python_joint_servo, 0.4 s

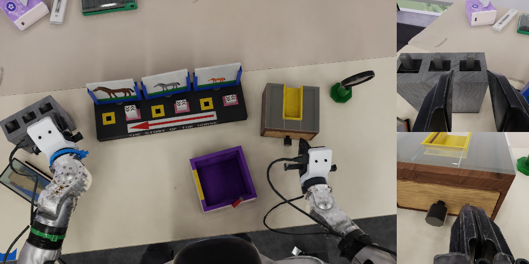R joints 11 -66 23 -14 57 -13 -23, 283 -257 38, 94 -1 -34, -1 -100 0, 0. L joints -19 64 -6 -18 -84 25 56, 361 305 157, 85 41 -34, 43 -90 0, 31. Camera 70 17 958, 28 -3 -96, -11 -99 0
right.servo_j([0.199, -1.153, 0.403, -0.248, 1.003, -0.235, -0.404])
right.gripper.move(0.000)
left.servo_j([-0.339, 1.111, -0.098, -0.308, -1.464, 0.441, 0.973])
left.gripper.move(0.031)

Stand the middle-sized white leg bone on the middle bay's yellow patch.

right.servo_j([0.319, -1.159, 0.403, -0.310, 0.936, -0.312, -0.445])
left.servo_j([-0.450, 1.062, -0.177, -0.131, -1.385, 0.439, 0.869])
left.gripper.move(0.030)
